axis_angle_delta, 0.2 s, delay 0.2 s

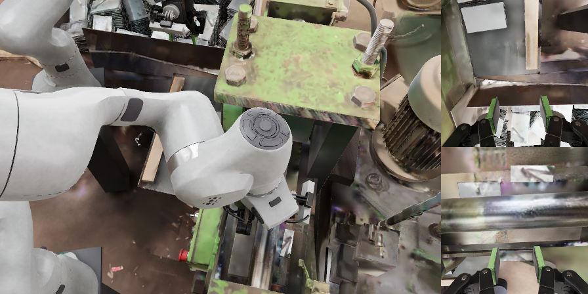R 438 -240 218, -1 0 -100, -35 -94 1, 48. L 353 284 224, 1 0 -100, -95 32 -1, 59. Camera 347 -490 974, 7 48 -87, 99 -14 0

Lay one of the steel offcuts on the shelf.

right position: -0.1 -0.2 0.7; rotation: 0.16 -0.56 0.81 0.8; gripper: 0.7
left gripper: 6.0
